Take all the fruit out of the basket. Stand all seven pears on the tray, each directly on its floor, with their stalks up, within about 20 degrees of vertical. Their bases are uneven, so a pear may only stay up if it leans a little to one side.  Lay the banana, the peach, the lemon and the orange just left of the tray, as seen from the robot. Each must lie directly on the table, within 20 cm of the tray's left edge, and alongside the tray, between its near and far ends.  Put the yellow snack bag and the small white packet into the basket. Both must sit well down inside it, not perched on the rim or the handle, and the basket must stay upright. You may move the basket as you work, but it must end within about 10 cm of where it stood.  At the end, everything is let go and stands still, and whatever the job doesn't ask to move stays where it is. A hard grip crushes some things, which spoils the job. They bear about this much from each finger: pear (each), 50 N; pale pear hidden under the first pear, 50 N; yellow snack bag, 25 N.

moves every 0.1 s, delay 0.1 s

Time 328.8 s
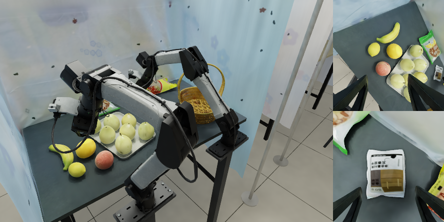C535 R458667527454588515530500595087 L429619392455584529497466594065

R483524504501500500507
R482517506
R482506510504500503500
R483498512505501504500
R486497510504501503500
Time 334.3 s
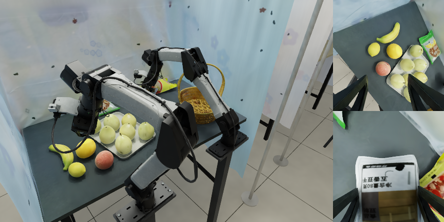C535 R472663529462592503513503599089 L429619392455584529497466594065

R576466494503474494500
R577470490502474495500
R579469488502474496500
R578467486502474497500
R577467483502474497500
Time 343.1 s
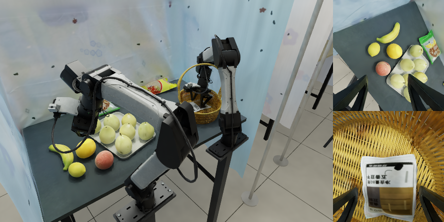C535 R541674512477594474458514590097 L429619392455584529497466594065

R503485502
R503489501
R503493499
R503496498
R503497500
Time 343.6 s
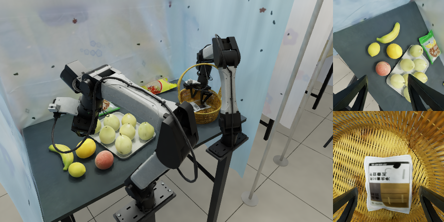C535 R541670513477594474457515589097 L429619392455584529497466594065

R502497500
R502497501
R502497501
R501498501
hold
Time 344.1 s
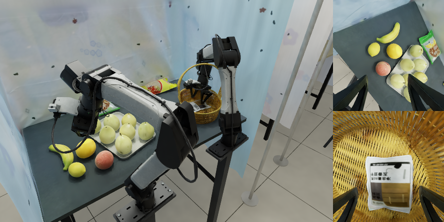C535 R541670512477594474457515589097 L429619392455584529497466594065

hold
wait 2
R502493498498500500495
R504485495496500500495
R505474496496500500492
R507468495495500499492
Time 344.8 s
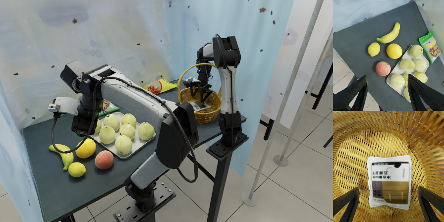C535 R541667513478594473457515589091 L429619392455584529497466594065

R506465501497501499492
R506466506499502499492
R501472511501504498492
R496479514501506497492
R488477521503509497492
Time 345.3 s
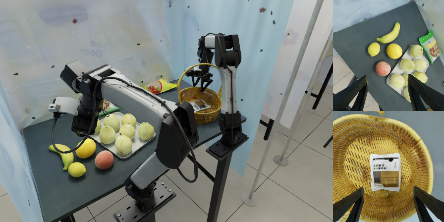C535 R542652518476595478457510590076 L429619392455584529497466594065

R482475528506512497492
R476468531510514499492
R472466530511515501492
R472460522512516502492
R473454517514516503492
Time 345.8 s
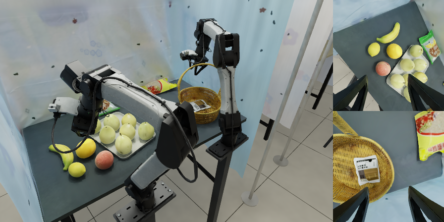C535 R534631530472596502468489594061 L429619392455584529497466594065

R476452502513516504492
R479445492515517504492
R484440477515517504492
R486437469516518504495
R492451457512518502500
